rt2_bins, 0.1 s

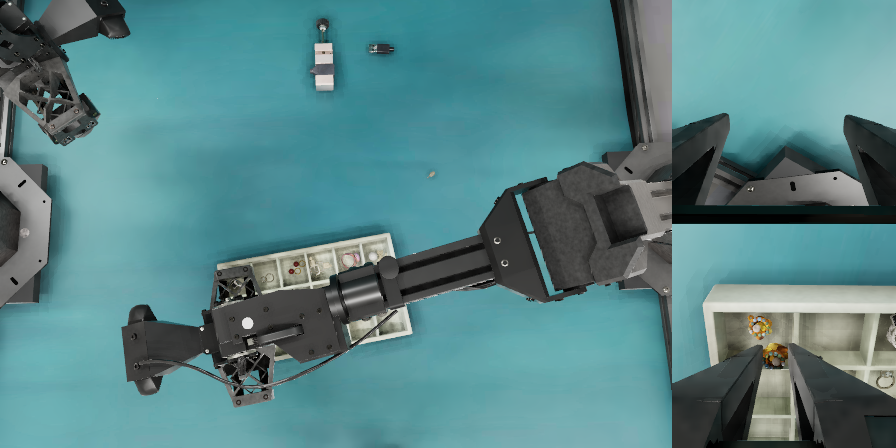R -142 103 37, -2 9 -100, 99 16 -1, 12. L 139 314 109, -1 1 -100, -81 -59 0, 63. Camera -152 -8 794, 20 0 -98, -2 -100 0

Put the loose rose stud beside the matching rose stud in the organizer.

0 128 128 128 128 128 128 255 128 128 128 128 128 128 1
